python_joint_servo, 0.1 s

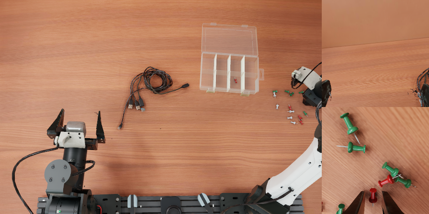R joints -33 124 88 -55 0 -77, 327 -468 14, -3 0 -100, 69 -73 -2, 18. L joints -3 0 0 -5 0 7, 244 240 173, 100 -3 -9, -4 -99 -13, 93. Camera 43 19 881, 30 1 -96, -1 -100 -1
right.servo_j([-0.578, 2.160, 1.531, -0.964, 0.006, -1.347])
right.gripper.move(0.018)
left.servo_j([-0.056, 0.002, 0.007, -0.089, -0.006, 0.128])
left.gripper.move(0.093)

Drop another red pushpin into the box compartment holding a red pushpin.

right.servo_j([-0.577, 2.162, 1.531, -0.963, 0.002, -1.331])
right.gripper.move(0.015)
